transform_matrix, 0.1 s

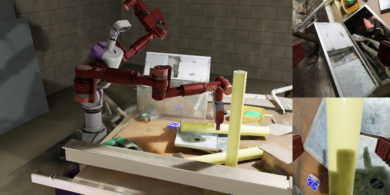R 759 -91 110, 3 34 -94, 8 -94 -34, 91. L 403 403 539, 66 0 -76, -47 -78 -41, 92. Base. Head -12 49. Camera 582 -1888 904, -12 93 -34, 99 13 0
right matrix: 0.996 0.083 0.032 0.759 0.067 -0.936 0.345 -0.091 0.059 -0.341 -0.938 0.110; gripper: 0.091
left matrix: 0.590 -0.471 0.656 0.403 -0.623 -0.782 -0.002 0.403 0.514 -0.407 -0.755 0.539; gripper: 0.092
base: 0.000 0.000 0.000
head: -0.217 0.847

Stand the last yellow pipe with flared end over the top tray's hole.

right matrix: 0.996 0.078 0.039 0.762 0.060 -0.936 0.347 -0.090 0.064 -0.343 -0.937 0.105; gripper: 0.092
head: -0.216 0.849
